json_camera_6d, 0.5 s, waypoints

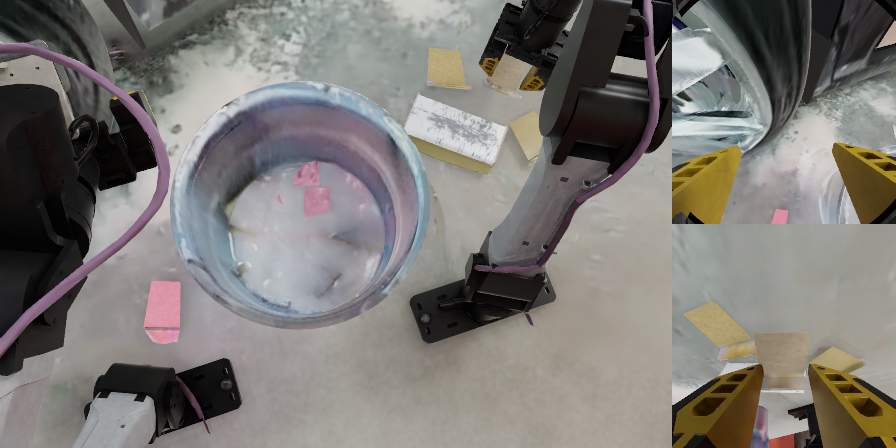R 253 -217 821, -12 41 90, 91 42 -7, 44. L -253 -101 545, -24 -61 75, 96 -29 8, 94. Camera 796, 1 -26 -96
{"right": {"position": [0.253, -0.217, 0.821], "rotation": [0.407, -0.808, 0.426, 0.905, 0.419, -0.070], "gripper": 0.044}, "left": {"position": [-0.253, -0.101, 0.545], "rotation": [-0.170, -0.737, -0.655, 0.955, -0.287, 0.075], "gripper": 0.094}}

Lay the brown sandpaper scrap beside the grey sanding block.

{"right": {"position": [0.257, -0.208, 0.855], "rotation": [0.462, -0.759, 0.460, 0.878, 0.465, -0.115], "gripper": 0.026}, "left": {"position": [-0.253, -0.101, 0.544], "rotation": [-0.170, -0.737, -0.655, 0.955, -0.287, 0.076], "gripper": 0.094}}
